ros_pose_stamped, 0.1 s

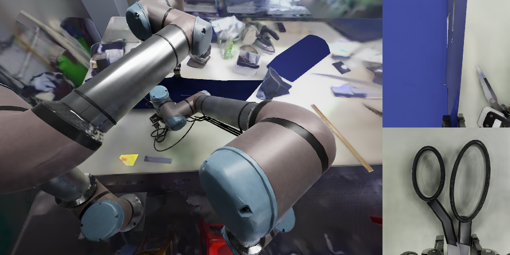R 438 122 38, 0 0 -100, 80 59 0, 31. L 588 48 310, 0 0 -100, -100 1 0, 9. Camera 77 13 769, 44 -4 -90, -4 -100 2
right_pose: {position: {x: 0.4381, y: 0.1220, z: 0.0385}, orientation: {x: -0.450, y: -0.893, z: 0.000, w: 0.000}}
right_gripper: {position: 0.0314}
left_pose: {position: {x: 0.5884, y: 0.0475, z: 0.3095}, orientation: {x: -0.703, y: 0.711, z: -0.001, w: 0.002}}
left_gripper: {position: 0.0090}

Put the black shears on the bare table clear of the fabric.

right_pose: {position: {x: 0.4289, y: 0.0321, z: 0.0611}, orientation: {x: -0.363, y: -0.932, z: 0.001, w: 0.001}}
right_gripper: {position: 0.0003}
left_pose: {position: {x: 0.5883, y: 0.0476, z: 0.3097}, orientation: {x: -0.703, y: 0.711, z: -0.001, w: 0.002}}
left_gripper: {position: 0.0000}
